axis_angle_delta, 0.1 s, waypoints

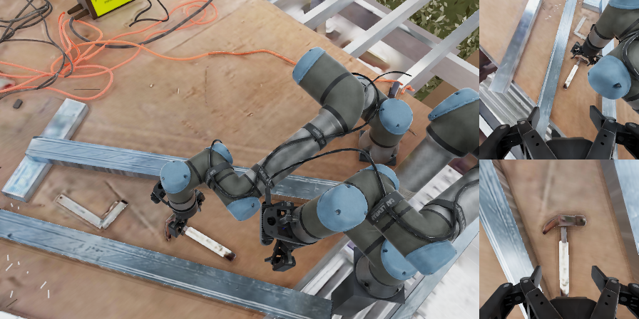R 629 220 131, 0 0 -100, -38 -93 0, 88. L 379 331 396, 40 -5 -91, 14 -98 12, 88. Camera 393 636 1287, 9 -50 -86, -99 -17 0

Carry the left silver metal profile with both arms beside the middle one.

right position: 0.0 0.0 0.1; rotation: 0.47 -0.08 0.88 0.3; gripper: 8.7
left position: 0.3 4.1 -5.0; rotation: -0.53 0.38 0.76 27.8
